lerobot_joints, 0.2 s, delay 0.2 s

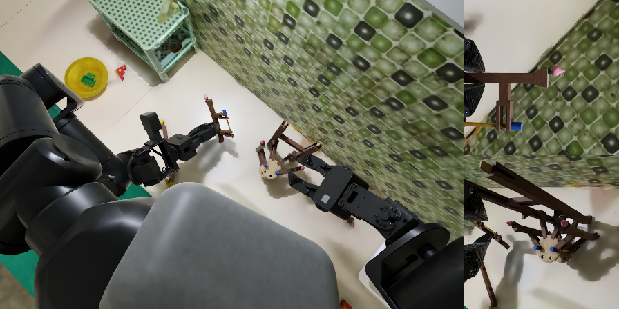R joints 34 -132 -42 -143 101 -26 -15, 301 -34 286, 7 53 -84, -97 -17 -18, 25. L joints 168 114 78 -125 64 -72 45, 280 219 99, 89 -9 -45, 26 -71 66, 11. Camera 160 37 851, 11 10 -99, 67 -74 0
{"right_j1.pos": 34.1, "right_j2.pos": -132.3, "right_j3.pos": -41.9, "right_j4.pos": -143.0, "right_j5.pos": 101.4, "right_j6.pos": -25.9, "right_j7.pos": -14.6, "right_grip.pos": 27, "left_j1.pos": 167.8, "left_j2.pos": 113.7, "left_j3.pos": 78.4, "left_j4.pos": -125.2, "left_j5.pos": 63.7, "left_j6.pos": -72.0, "left_j7.pos": 44.8, "left_grip.pos": 12}

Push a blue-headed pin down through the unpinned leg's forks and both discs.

{"right_j1.pos": 53.3, "right_j2.pos": -145.9, "right_j3.pos": -42.1, "right_j4.pos": -138.0, "right_j5.pos": 98.1, "right_j6.pos": -22.1, "right_j7.pos": -1.0, "right_grip.pos": 25, "left_j1.pos": 171.8, "left_j2.pos": 125.3, "left_j3.pos": 84.4, "left_j4.pos": -103.8, "left_j5.pos": 22.1, "left_j6.pos": -63.7, "left_j7.pos": 72.4, "left_grip.pos": 0}
